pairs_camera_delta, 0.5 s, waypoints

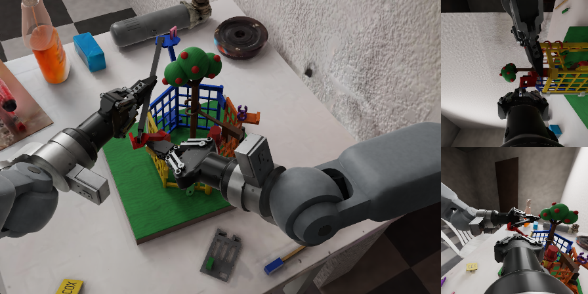R -118 -4 758, -79 -29 55, 59 -63 51, 0. L -119 -116 800, 56 -64 54, -9 60 80, 9. Camera 845, 8 -58 -81

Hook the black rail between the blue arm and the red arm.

R: rotation rx=+0.1 ry=+0.0 rz=+0.1 | L: position x=+1 y=+1 z=+0 rotation rx=+0.4 ry=+0.1 rz=+0.0 grip=+10
